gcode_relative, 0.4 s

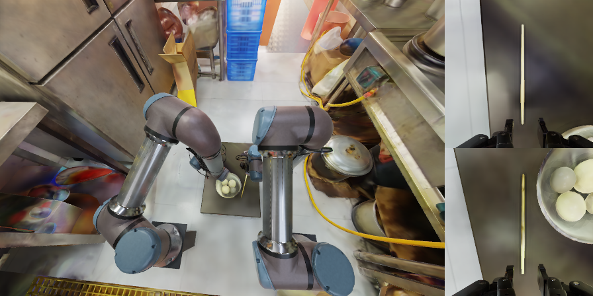R 458 -119 186, 0 0 -100, 24 97 0, 32. L 486 138 188, -3 0 -100, -8 -100 0, 32. Camera 73 13 1197, 49 6 -87, 7 -100 -3

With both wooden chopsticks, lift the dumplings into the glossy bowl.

M2
